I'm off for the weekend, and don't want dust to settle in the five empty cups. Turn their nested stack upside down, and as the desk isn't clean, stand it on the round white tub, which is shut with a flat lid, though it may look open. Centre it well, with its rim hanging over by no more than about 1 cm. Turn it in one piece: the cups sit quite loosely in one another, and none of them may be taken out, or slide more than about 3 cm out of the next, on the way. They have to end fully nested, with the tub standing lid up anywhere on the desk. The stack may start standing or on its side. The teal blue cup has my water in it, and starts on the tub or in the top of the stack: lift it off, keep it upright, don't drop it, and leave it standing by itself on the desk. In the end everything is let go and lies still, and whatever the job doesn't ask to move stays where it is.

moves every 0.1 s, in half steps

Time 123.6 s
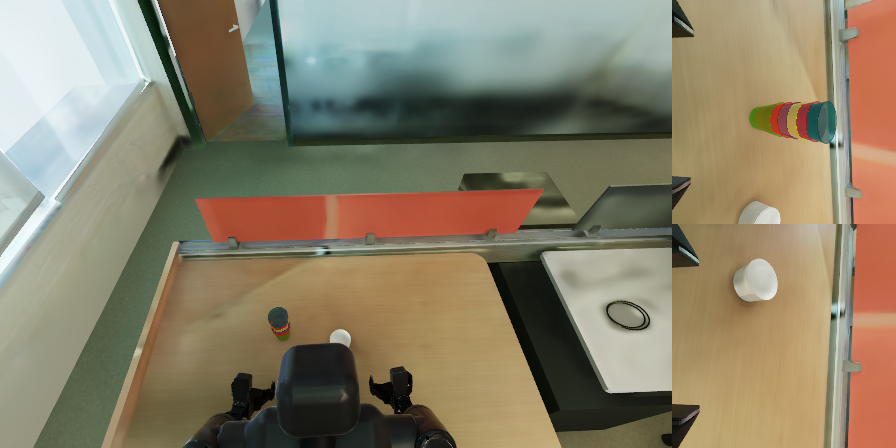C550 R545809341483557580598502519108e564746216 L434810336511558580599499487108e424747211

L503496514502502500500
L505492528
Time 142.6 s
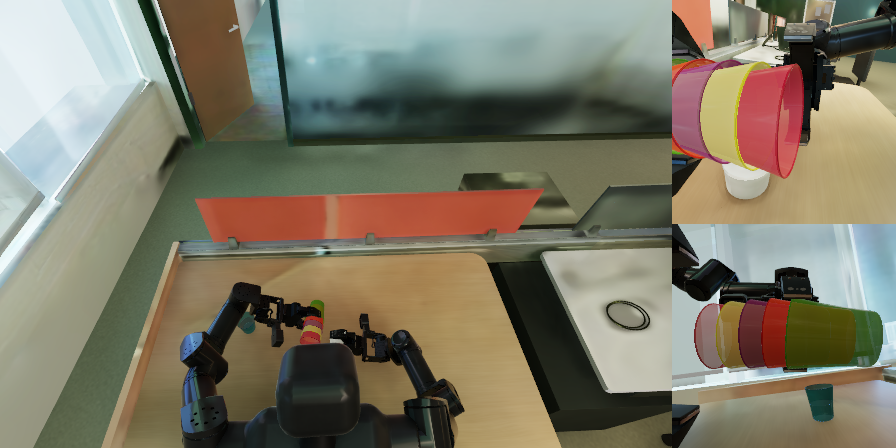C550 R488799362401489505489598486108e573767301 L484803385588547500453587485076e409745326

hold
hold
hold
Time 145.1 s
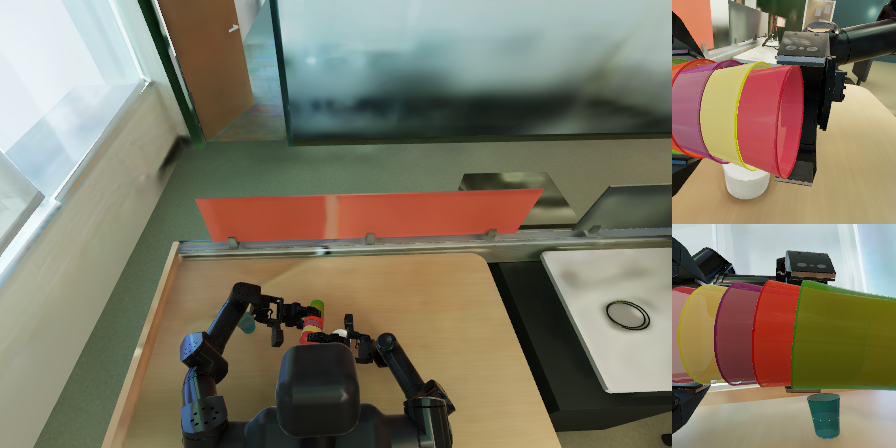C550 R472797361401489506488599489076e567769300 L484803385588547500454587485076e409745326

R500500500500500500487
R500500500500500500487
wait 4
R500504500508500500490 L500498500508500498490
R500510498516500499490 L500496502516500497490
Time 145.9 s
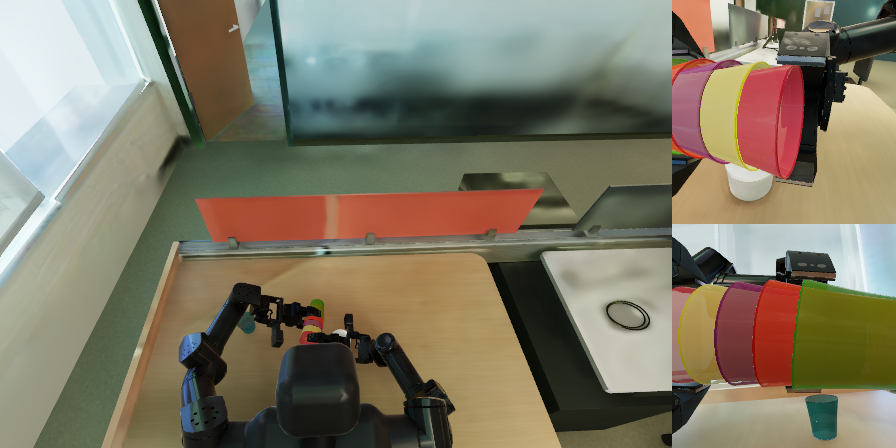C550 R472798361401488506488599493076e568769300 L484803385589546502454588489076e407745325

R500516496524500497490 L500494500524500497490
R500520498532500495490 L502492498532500497490
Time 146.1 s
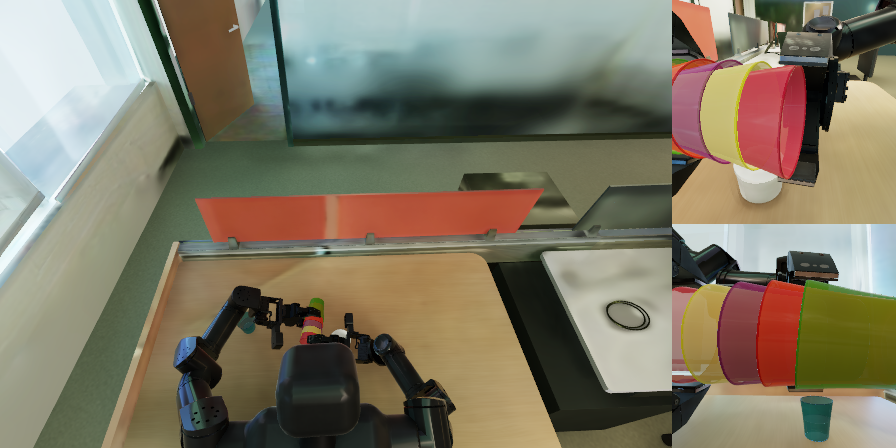C550 R472800361401489505489599503076e568769300 L484802386589545507455589498076e404747321

R500522498534498494490 L502490494534502494490
R500520498534498496490 L502490492534502494490
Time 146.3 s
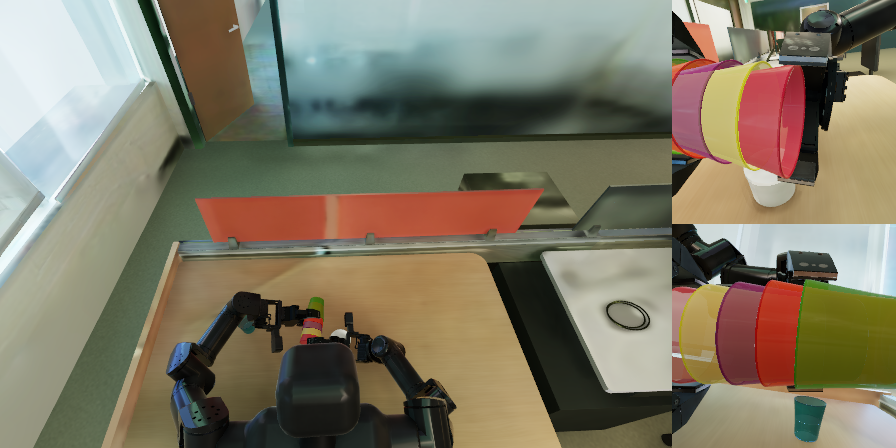C550 R472802361401490503491598516076e569769300 L484801386590542513457590510076e400748317

R500520500534500496490 L502492494534500494490
R502522500532500495490 L502492492532500495490
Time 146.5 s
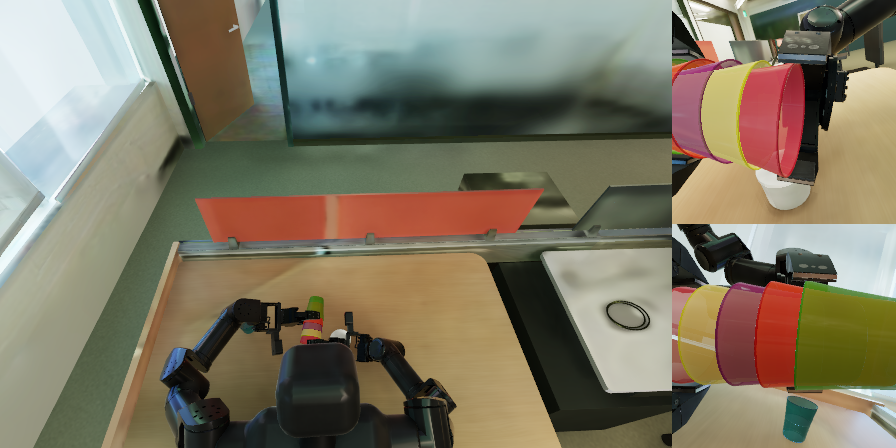C550 R472804362400491503492596525076e569769300 L484800386590539517458589518076e397749314

R502516498524500497490 L502496492522500497531
R502510498514500497490 L502498494514500497531
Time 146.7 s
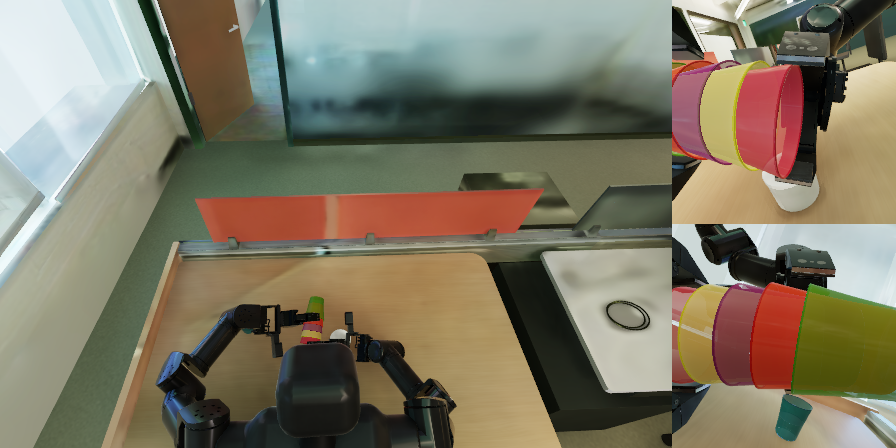C550 R472806362400493502494593535076e569769300 L484799385591536520459587528091e395750310

R504506498508498498490 L486494495506500500525
R506502500508498500490 L468492492500500500508
